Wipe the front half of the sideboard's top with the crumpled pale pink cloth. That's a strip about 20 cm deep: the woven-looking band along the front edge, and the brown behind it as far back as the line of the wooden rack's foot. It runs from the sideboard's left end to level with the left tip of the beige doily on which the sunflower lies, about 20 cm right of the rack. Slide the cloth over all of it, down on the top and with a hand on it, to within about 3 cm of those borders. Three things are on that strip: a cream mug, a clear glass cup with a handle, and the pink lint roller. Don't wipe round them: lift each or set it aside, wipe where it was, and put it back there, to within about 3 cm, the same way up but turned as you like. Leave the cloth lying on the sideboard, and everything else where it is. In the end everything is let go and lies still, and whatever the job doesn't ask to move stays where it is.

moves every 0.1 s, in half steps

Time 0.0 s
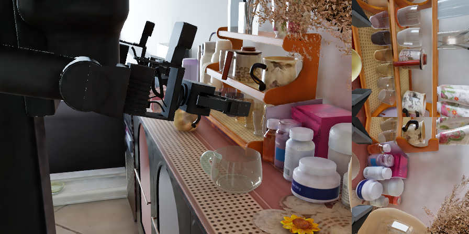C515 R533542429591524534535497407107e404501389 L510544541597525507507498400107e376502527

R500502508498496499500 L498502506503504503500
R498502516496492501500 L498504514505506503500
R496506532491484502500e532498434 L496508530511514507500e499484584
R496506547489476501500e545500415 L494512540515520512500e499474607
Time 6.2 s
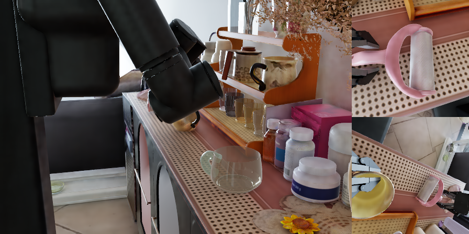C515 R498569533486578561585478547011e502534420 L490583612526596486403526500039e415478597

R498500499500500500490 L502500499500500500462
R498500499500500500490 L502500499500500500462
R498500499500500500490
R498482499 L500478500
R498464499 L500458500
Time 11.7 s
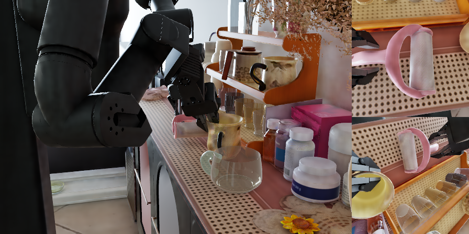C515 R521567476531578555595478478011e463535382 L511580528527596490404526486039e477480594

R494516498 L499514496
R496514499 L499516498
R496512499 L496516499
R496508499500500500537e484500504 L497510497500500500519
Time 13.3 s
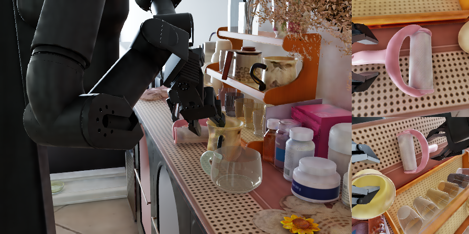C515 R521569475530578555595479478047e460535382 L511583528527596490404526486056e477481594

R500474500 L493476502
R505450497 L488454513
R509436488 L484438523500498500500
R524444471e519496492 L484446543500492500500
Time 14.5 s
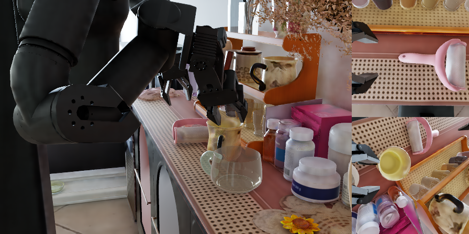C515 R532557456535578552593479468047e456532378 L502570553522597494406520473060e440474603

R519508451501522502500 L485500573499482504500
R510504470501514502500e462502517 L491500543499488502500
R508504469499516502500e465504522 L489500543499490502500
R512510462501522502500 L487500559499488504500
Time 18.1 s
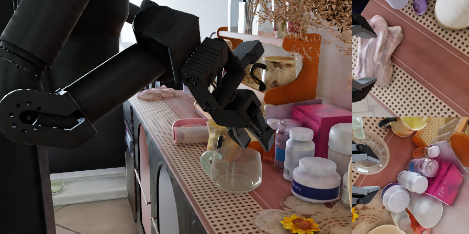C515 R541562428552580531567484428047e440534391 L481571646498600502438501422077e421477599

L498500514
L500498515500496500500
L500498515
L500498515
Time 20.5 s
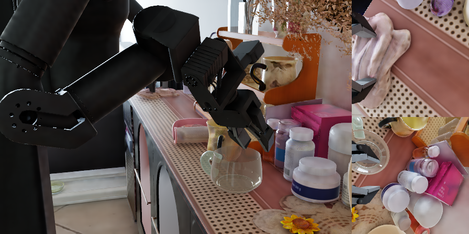C515 R541562428552580531567484428047e440534391 L479583660493599509437502422079e440475603

L472506530505516512500
L474504528508516510500
L474504526508520510500
L474504526506516510500
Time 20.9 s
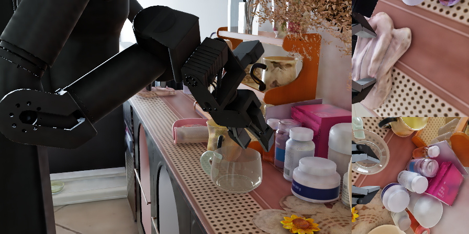C515 R541562428552580531567484428047e440534391 L475583666489598514428502431079e443475603

L478504521504512507500
L481504518504512507500
L484504514502510507500
L484504512502508507500
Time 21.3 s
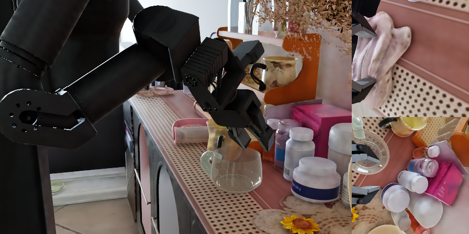C515 R541562428552580531567484428047e440534391 L474583669487598518423501436079e445476603

L484504512505508505500
L484504512505510505500
L487504509501508504500
L488504505
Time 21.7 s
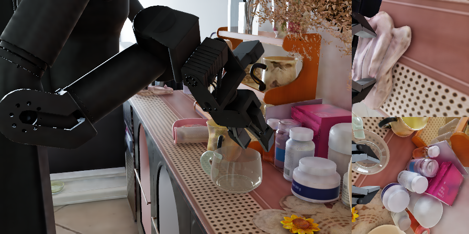C515 R541562428552580531567484428047e440534391 L472583672486597521420501441079e446476603

L489504501
L492504498
L492504498
L492504498
L492504498
L492504498
L492504498
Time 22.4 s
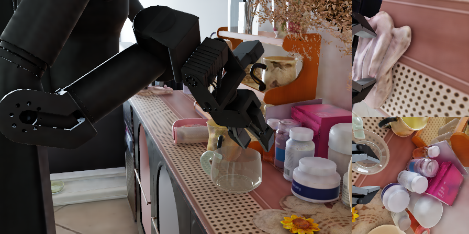C515 R541562428552580531567484428047e440534391 L472583672486597521419501441079e445476603

L500504469498500499500
L507504440494500498500
L519504418489498493500
L519504443493500494500
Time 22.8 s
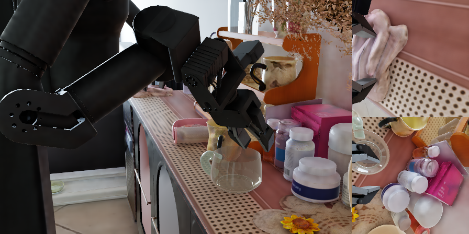C515 R541562428552580531567484428047e440534391 L473583663486597519420500440079e436476602

L521504443494500492500
L518502432493500494500
L521502421489498493500
L514502448493498496500
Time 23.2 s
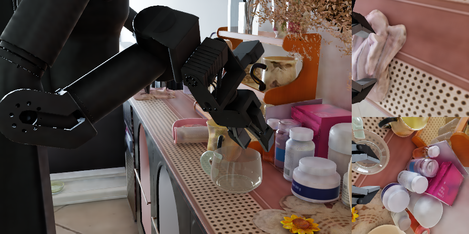C515 R541562428552580531567484428047e440534391 L476583651489598515420500440079e427478601

L513502450495500497500
L515504436493500496500
L518504422491500494500
L509502449495500497500
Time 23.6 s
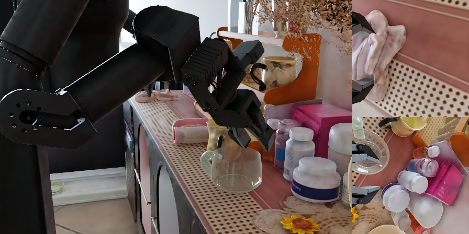C515 R541562428552580531567484428047e440534391 L480583639492599512421501439079e423479599

L507504448495500497500
L510504437495500497500
L514504423493502496500
L509504449494500498500
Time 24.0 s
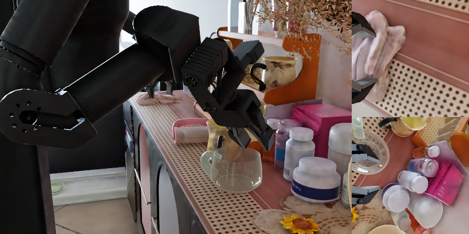C515 R541562428552580531567484428047e440534391 L483583628495599509421501439079e420480598

L507504450494500498500
L510504437494500498500
L514504421493500496500
L508504446495500497500
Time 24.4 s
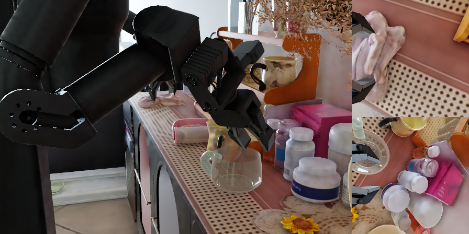C515 R541562428552580531567484428047e440534391 L485583618497600506421501438079e419480598

L505504448492500498500
L510504437492500498500
L514504423493502496500
L508504446
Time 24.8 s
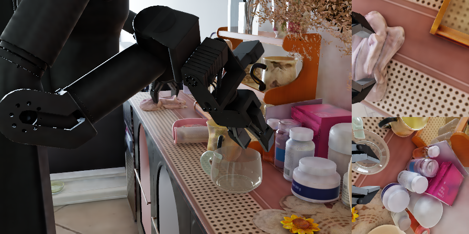C515 R541562428552580531567484428047e440534391 L488583606500600502422502438079e419481598

L506504446494502498500
L511504433492500498500
L515504419492500498500
L505504448
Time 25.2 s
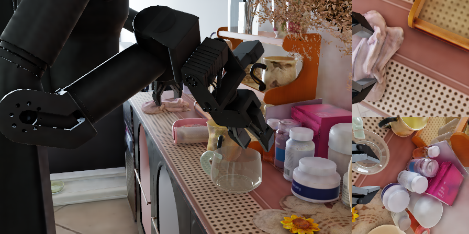C515 R541562428552580531567484428047e440534391 L491583594503600499422502437079e422481599

L506504446494502498500
L509506434492500498500
L511504418490502497500
L502504445494502500500
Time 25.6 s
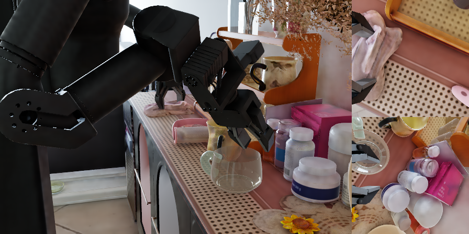C515 R541562428552580531567484428047e440534391 L495583583506600496423502437080e428480600

L502504447494502500500
L507504436494500498500
L507504425492502498500
L500502454496504501500e488550491
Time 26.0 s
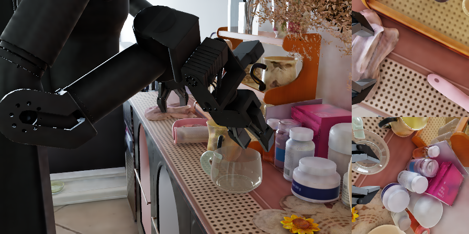C515 R541562428552580531567484428047e440534391 L498583570510599491423502436080e440472603

L497504470e438614476
L491508464497498503500e414636471
L488508460e415638468
L488508460495498503500e416638466
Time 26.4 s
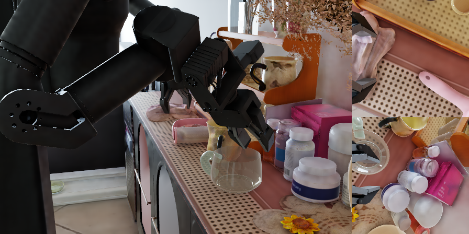C515 R541562428552580531567484428047e440534391 L500583566510599491422502437079e442475603

L488508460e416638464
L487510463e417636462
L486510465495498503500e419634462
L486510465e419630460
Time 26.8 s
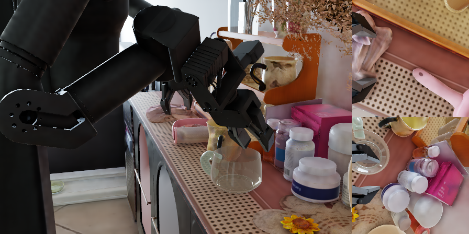C515 R541562428552580531567484428047e440534391 L501582562511599490422502438079e441480602

L484510467e421626461
L483512469495498503500e426618460
L481512478495496503500e429602465
L479510486497494503500e436582469
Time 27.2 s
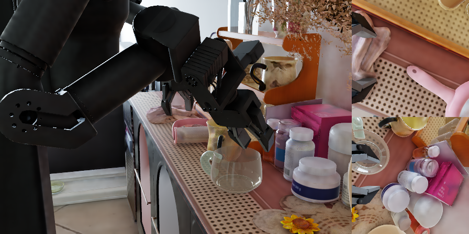C515 R541562428552580531567484428047e440534391 L502583559512599489422502437079e438487600

L478510490e449566472
L487508493e459556477
L491506494e460554477
L491506494e460554477
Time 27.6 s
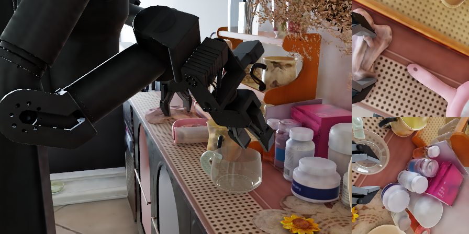C515 R541562428552580531567484428047e440534391 L501583559511599489423502437079e437488600

L491506494e460554477
L491506494e460554477
L491506494e460554477
L491492494
L491478494
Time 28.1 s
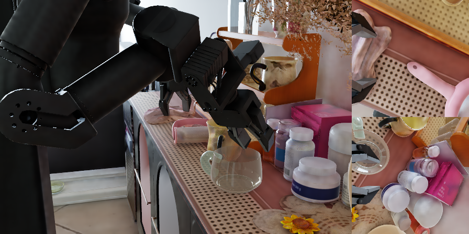C515 R541562428552580531567484428047e440534391 L499582558510599488423500436079e437487600

L497454495500504500500
L504436493501508496500e509442513
L511444480504516493500e513462507
L520458472505524487500
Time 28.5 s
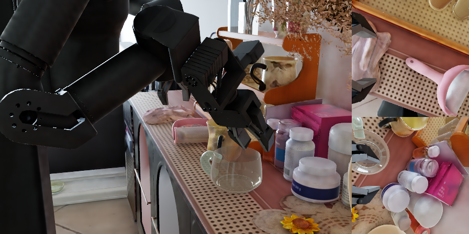C515 R541562428552580531567484428047e440534391 L500572555512599489418503443079e439481602

L519478451504532486492
L513492441503536488492
L508500432503536488489
L507500434503536488493
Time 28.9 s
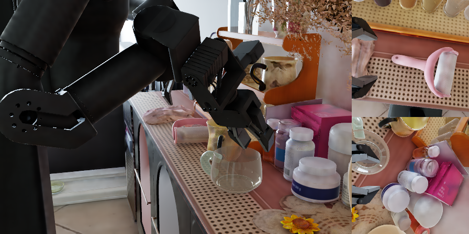C515 R541562428552580531567484428047e440534391 L504569545519598490407515466068e441487601

L507500436503534490491e529528493
L508500446502528492494e531520494
L509498459502522492500
L507498465502520494495
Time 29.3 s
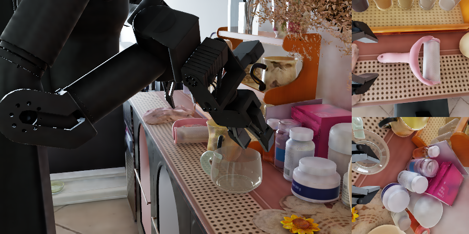C515 R541562428552580531567484428047e440534391 L506569537523597489404521484061e446491599

L502502469501516496495
L502502476499514496500
L502500478499512498500
L502500484501510498500
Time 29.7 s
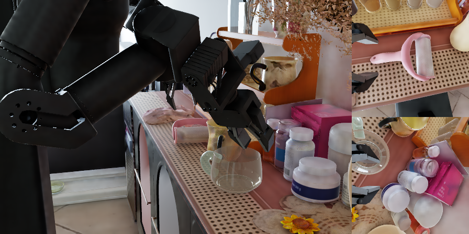C515 R541562428552580531567484428047e440534391 L507569532525596487403524493057e448493599

L501502488501506498500
L501502488501506498500
L502502484501508498500
L500502485500508500500
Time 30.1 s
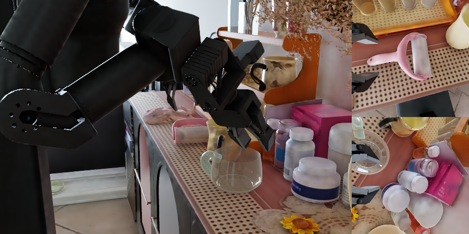C515 R541562428552580531567484428047e440534391 L507569530526596486403526498057e449494598

L498502491
hold
hold
hold
L501510496500498500500
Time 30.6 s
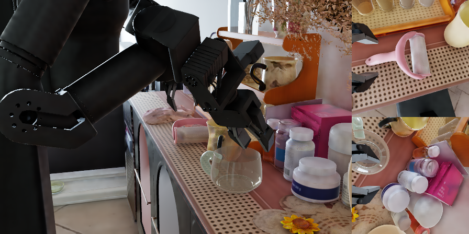C515 R541562428552580531567484428047e440534391 L508569529526596486403526499057e450495598

L505518497
L507534496500494500500
L510546492500490500500
L509552490499490502500
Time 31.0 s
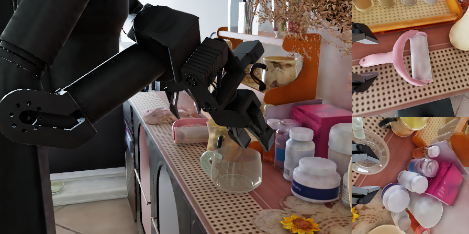C515 R541562428552580531567484428047e440534391 L510576529527595488404526494057e452499596

L511550490499490502500
L508538494499492502500
L504528493500494500500
L503514497500498500460
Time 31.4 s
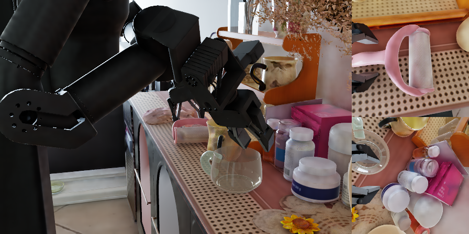C515 R541562428552580531567484428047e440534391 L511583527527596489404526489051e454505593

L499506498500500500460
L500500500500500500460
L499500502500500500461
L499500502500500500461
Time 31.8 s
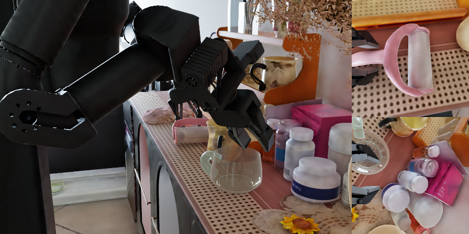C515 R541562428552580531567484428047e440534391 L512583527527596489404526489040e454505593

L500500500500500500461
L500486500
L499472502
L502444501
L504424501
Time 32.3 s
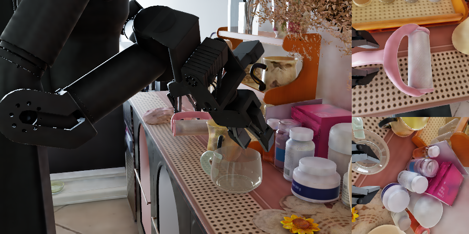C515 R541562428552580531567484428047e440534391 L511576527526596489404525489040e454503594

L506432500
L508452502
L504476501
L504492501
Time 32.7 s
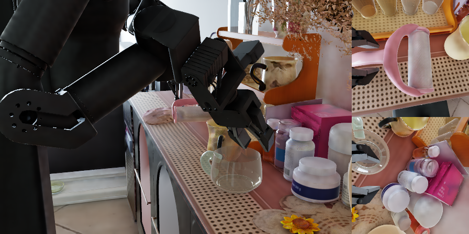C515 R541562428552580531567484428047e440534391 L511568527527596489404526489040e456500595

hold
hold
L496498515
L492498531500498500490
L486500554500494500490
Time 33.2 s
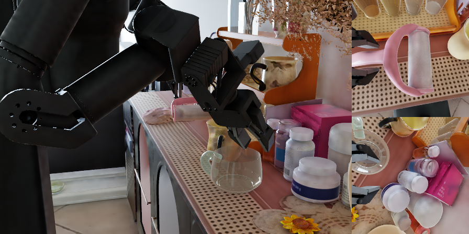C515 R541562428552580531567484428047e440534391 L510568531527596488404526489040e451496597

L482500568
L481500572502494501490
L483502574504494501490
L481502574502496501490
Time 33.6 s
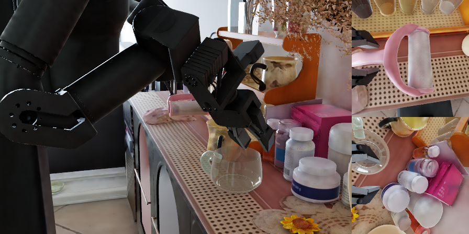C515 R541562428552580531567484428047e440534391 L507568543527596488404525486040e440483601

L481500582502494499490
L487500557504496499490
L488500555504496501490
L484500560
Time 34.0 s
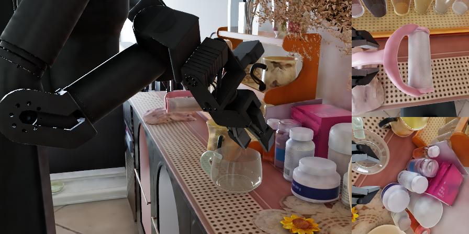C515 R541562428552580531567484428047e440534391 L504568555528595489405526484040e433470602

L481500582502494501490
L485500556502494501490
L486500554
L484500560500496500490
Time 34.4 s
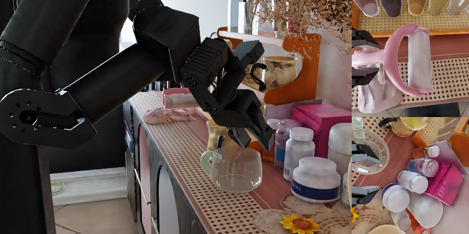C515 R541562428552580531567484428047e440534391 L501568564528595489405526483040e429461601

L479502581504494501490
L486500552
L486500552502496501490e477486492
L484500560e476484490
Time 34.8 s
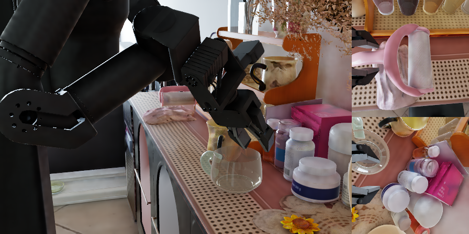C515 R541562428552580531567484428047e440534391 L497569577528596491405525480040e424455599

L484498578502494499490
L488498553
L487500550502496501490
L484500560500496500490
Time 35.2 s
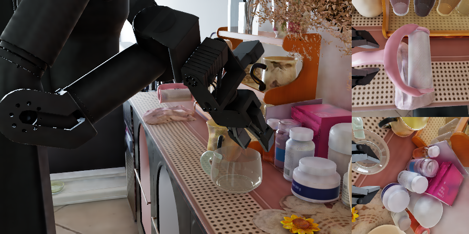C515 R541562428552580531567484428047e440534391 L495568589528596492406526478040e422452598

L480500577502494501490
L487500550
L487500550500496500490
L484502560498496499490
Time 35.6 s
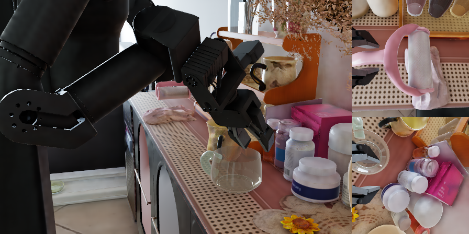C515 R541562428552580531567484428047e440534391 L492569600529595492407526476040e421451597

L478504577502494501490
L482522561
L486536544502496501490e504532509
L490540529e506534510
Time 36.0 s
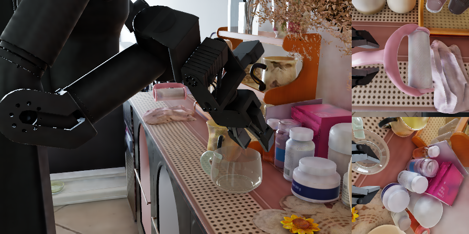C515 R541562428552580531567484428047e440534391 L488573612528596494407526473040e421454598

L501534513
L503530505
L501526498
L498522499
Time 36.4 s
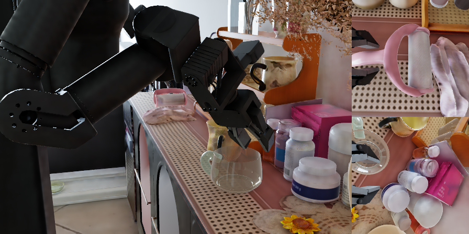C515 R541562428552580531567484428047e440534391 L488579613529596494407526473040e423458599

L498520499
L498518499
L498512499
L500512500
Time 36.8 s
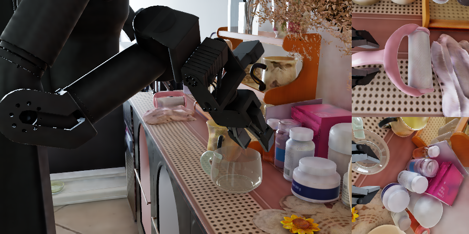C515 R541562428552580531567484428047e440534391 L488581613529596494407526473040e424460600

L500516500
L499514498
L498506499500500500518
L499502502500500500518
